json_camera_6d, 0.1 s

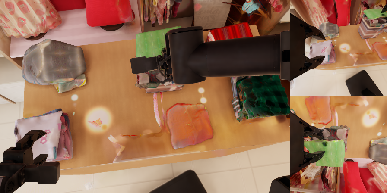R 79 -122 863, -3 -10 100, -13 -99 -10, 56. L -332 155 754, 3 -17 99, 0 99 17, 69. Camera 1004, -2 -32 -95
{"right": {"position": [0.079, -0.122, 0.863], "rotation": [-0.991, 0.131, -0.014, -0.129, -0.987, -0.098], "gripper": 0.056}, "left": {"position": [-0.332, 0.155, 0.754], "rotation": [0.999, 0.010, -0.032, -0.004, 0.986, 0.167], "gripper": 0.069}}

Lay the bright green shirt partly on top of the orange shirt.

{"right": {"position": [0.081, -0.122, 0.862], "rotation": [-0.991, 0.131, -0.011, -0.129, -0.987, -0.097], "gripper": 0.012}, "left": {"position": [-0.332, 0.156, 0.754], "rotation": [0.999, 0.008, -0.032, -0.003, 0.986, 0.167], "gripper": 0.071}}
